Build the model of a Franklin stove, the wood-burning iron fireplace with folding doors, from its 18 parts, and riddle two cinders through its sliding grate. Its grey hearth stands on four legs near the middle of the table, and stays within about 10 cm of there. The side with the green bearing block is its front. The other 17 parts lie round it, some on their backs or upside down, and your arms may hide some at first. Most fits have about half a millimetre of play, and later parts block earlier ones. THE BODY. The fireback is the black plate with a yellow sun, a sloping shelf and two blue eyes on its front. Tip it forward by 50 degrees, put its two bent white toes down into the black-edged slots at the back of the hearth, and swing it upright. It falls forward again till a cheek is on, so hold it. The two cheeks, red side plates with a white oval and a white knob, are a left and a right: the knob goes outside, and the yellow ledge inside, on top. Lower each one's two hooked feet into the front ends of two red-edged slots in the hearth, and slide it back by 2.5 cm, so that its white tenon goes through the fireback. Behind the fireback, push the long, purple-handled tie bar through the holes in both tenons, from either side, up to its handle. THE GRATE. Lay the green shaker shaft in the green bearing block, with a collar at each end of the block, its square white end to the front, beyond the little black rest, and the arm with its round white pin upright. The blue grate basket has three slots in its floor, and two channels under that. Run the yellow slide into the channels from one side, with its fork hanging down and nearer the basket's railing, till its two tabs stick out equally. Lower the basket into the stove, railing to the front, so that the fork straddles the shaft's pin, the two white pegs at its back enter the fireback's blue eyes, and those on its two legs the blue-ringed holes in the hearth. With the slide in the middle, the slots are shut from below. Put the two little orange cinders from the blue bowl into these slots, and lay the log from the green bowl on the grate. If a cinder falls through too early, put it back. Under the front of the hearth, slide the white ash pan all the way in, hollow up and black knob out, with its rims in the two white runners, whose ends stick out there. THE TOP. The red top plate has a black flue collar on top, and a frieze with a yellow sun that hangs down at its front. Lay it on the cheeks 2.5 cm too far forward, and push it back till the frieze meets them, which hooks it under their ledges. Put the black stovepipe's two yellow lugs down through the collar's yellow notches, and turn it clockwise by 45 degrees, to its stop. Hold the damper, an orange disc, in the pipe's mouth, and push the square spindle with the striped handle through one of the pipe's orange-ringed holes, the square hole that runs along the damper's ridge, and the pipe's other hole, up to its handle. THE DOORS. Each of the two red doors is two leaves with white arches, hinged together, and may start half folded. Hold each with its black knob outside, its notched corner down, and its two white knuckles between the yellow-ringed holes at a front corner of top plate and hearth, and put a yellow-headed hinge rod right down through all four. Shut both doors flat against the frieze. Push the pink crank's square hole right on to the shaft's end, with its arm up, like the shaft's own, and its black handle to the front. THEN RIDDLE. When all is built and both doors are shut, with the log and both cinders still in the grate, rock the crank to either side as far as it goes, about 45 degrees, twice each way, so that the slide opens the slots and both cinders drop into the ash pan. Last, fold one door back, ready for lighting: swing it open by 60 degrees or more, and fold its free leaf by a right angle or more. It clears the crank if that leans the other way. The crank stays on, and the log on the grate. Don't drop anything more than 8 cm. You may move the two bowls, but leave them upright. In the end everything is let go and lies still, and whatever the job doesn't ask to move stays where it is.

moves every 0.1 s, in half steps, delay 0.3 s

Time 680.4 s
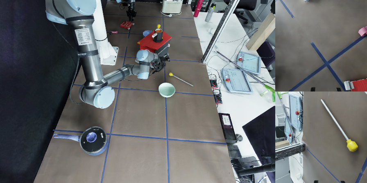C555 R562712476570558542437578495039 L481726651497591459425525562037

L478508546506496503500
L478508546504496506500
L478508544504496506500
L478508546504496506500
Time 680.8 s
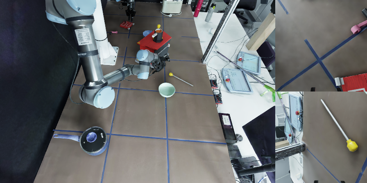C555 R562712476570558542437578495039 L479727656496592461424522561037

L478506546504496504500
L478506546504496504500
L478506546506496503500
L478506546506496503500
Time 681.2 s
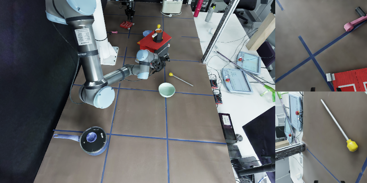C555 R562712476570558542437578495039 L476727661495593463422520560037

L478506546506494503500
L478506548506494503500
L480504546504494504500
L480504546504494504500
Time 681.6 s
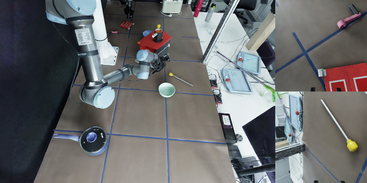C555 R562712476570558542437578495039 L474728666494594465421517559037

L480502546504494504500
L480502546506494503500
L480502548506494503500
L480502548506494505500
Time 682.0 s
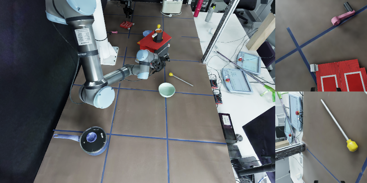C555 R562712476570558542437578495039 L471729672494594467420515557037

L480502548506494505500
L480502546504494504500
L480502544504494504500
L483502536504494504500
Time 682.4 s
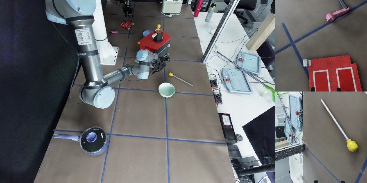C555 R562712476570558542437578495039 L469729677493595469418512556037

L485502533504494504500
L487502531504494504500
L488502529504494502500
L488504527504494502500
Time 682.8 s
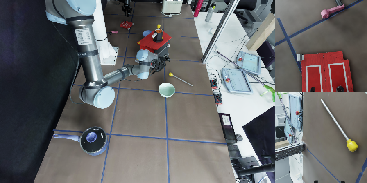C555 R562712476570558542437578495039 L467729682492595471416510554037

L488504525504494502500
L490502525504494502500
L490502523
L492502521
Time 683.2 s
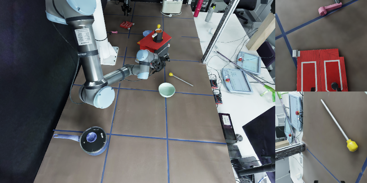C555 R562712476570558542437578495039 L465729686492596472415508552037

L493502515
L495502512502498502500
L495504512
L495504512502496502500
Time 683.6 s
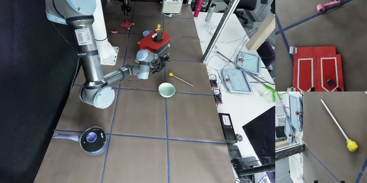C555 R562712476570558542437578495039 L464730688492596473414507550037

L493506513
L493504511
L495504510
L495504508502498502500
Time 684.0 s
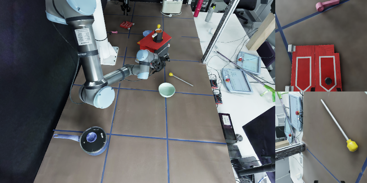C555 R562712476570558542437578495039 L464730689492596474413506550037

L497504508
L497504508
L497504508
L497506506
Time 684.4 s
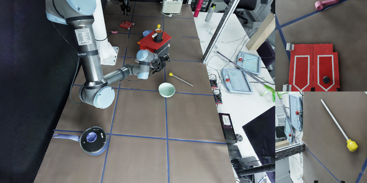C555 R562712476570558542437578495039 L463731690492596474413506549037

L496506504502498500500
L496506502
L498508502
L498508502
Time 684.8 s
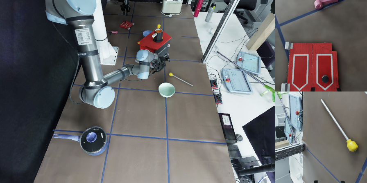C555 R562712476570558542437578495039 L463731691491596475413505548037

L498508502
L498506502
L498504500
hold
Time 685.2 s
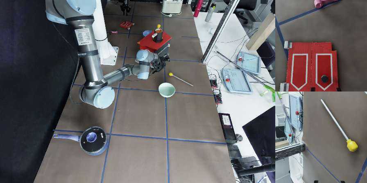C555 R562712476570558542437578495039 L463732691492596475412505548037

hold
hold
hold
L500514496
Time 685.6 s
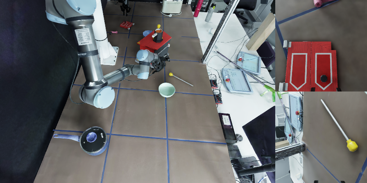C555 R562712476570558542437578495039 L462732692492597475412505548037

L499524492
L497536490
L497536488
L497540488
L497542488
L497544488
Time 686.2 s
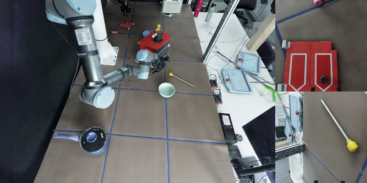C555 R562712476570558542437578495039 L462735691492597475412505548037

L497546486
L497546486
L497546486
L497544486
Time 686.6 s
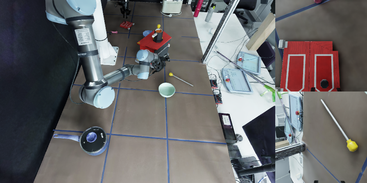C555 R562712476570558542437578495039 L462740690492597475412505548037

L497542488
L497538488
L497534490
L497524492
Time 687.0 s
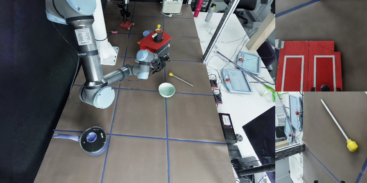C555 R562712476570558542437578495039 L461745689492597475412505548037

L500516496
L500508496500498500464
L500504498500498500464
L500502498500498500464
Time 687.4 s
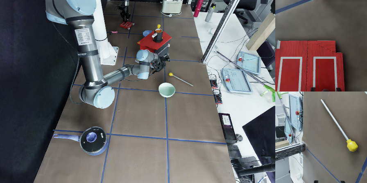C555 R562712476570558542437578495039 L461749687492597475412505548037

hold
L500500500500500500478
L500500500500500500484
L500500500500500500484
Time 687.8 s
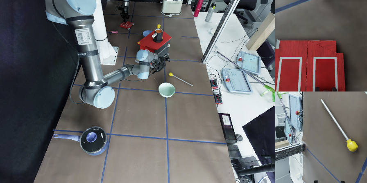C555 R562712476570558542437578495039 L461750687492597475412505547020

L500500500500500500484
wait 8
L500492500
L500484500
L500472500
L500462502
L500454504
L500450504
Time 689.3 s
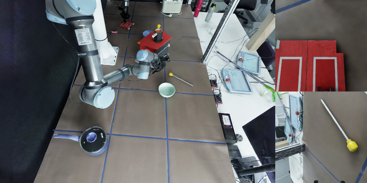C555 R562712476570558542437578495039 L461750687492596475412505547017

L500448504
L500448504
L500448504
L500456504
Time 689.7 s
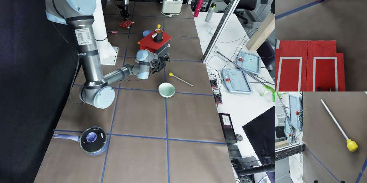C555 R562712476570558542437578495039 L461745686492596475412505547017

L500462504
L500472504
L500482504
L502488504
